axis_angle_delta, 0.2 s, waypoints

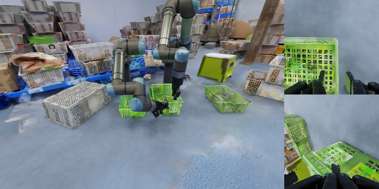R 654 167 126, -59 66 -47, -8 -62 -78, 0. L 620 217 195, -15 -1 -99, 99 8 -15, 39. Camera 1374 49 626, -87 -7 -48, -7 100 -3

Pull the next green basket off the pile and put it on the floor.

right position: 0.0 0.0 0.0
left position: -0.2 -0.4 -0.1; rotation: 0.72 -0.67 0.16 0.5; gripper: 3.9
